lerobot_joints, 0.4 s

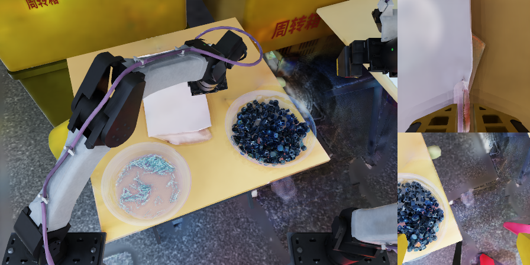R joints -11 79 83 -68 -5 -9, 313 -355 247, 45 0 -89, 0 -100 0, 92. L joints -44 141 116 -44 -25 -49, 449 -18 36, 53 9 -84, 18 -98 1, 9. Camera -125 4 716, 52 -1 -86, 0 -100 1
{"right_j1.pos": -10.9, "right_j2.pos": 79.2, "right_j3.pos": 83.4, "right_j4.pos": -67.8, "right_j5.pos": -5.1, "right_j6.pos": -9.4, "right_grip.pos": 99, "left_j1.pos": -43.6, "left_j2.pos": 140.7, "left_j3.pos": 115.9, "left_j4.pos": -44.5, "left_j5.pos": -25.4, "left_j6.pos": -48.9, "left_grip.pos": 10}

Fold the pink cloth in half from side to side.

{"right_j1.pos": -10.9, "right_j2.pos": 79.2, "right_j3.pos": 83.4, "right_j4.pos": -67.8, "right_j5.pos": -5.1, "right_j6.pos": -9.4, "right_grip.pos": 100, "left_j1.pos": -43.1, "left_j2.pos": 140.2, "left_j3.pos": 113.1, "left_j4.pos": -39.9, "left_j5.pos": -23.3, "left_j6.pos": -49.3, "left_grip.pos": 0}
